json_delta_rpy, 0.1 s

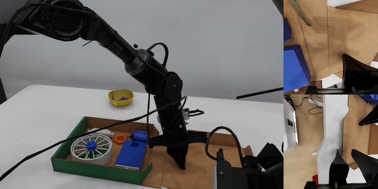R 181 -190 29, 43 27 -86, 89 1 45, 39. L 291 -85 16, -2 -27 -96, -1 -96 27, 0. Camera -167 -73 435, 88 18 -45, 20 -98 0

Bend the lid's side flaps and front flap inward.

{"right": {"position": {"x": 5.6, "y": 0.4, "z": 0.6}}}
